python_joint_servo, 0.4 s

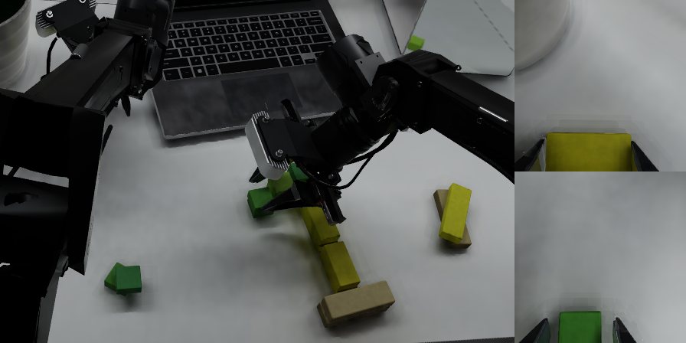R joints 30 138 118 -56 -37 -71, 401 35 39, -16 61 -78, 97 25 0, 42. L joints -12 135 108 -31 -30 -42, 568 269 21, 50 40 -77, 63 -78 0, 55. Camera -8 200 708, 54 -19 -82, -7 -98 19
right.servo_j([0.516, 2.407, 2.057, -0.981, -0.642, -1.247])
right.gripper.move(0.042)
left.servo_j([-0.207, 2.358, 1.883, -0.546, -0.531, -0.737])
left.gripper.move(0.055)

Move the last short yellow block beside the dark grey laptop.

right.servo_j([0.494, 2.126, 1.713, -0.761, -0.542, -0.935])
right.gripper.move(0.041)
left.servo_j([-0.254, 2.333, 1.966, -0.769, -0.588, -0.928])
left.gripper.move(0.044)
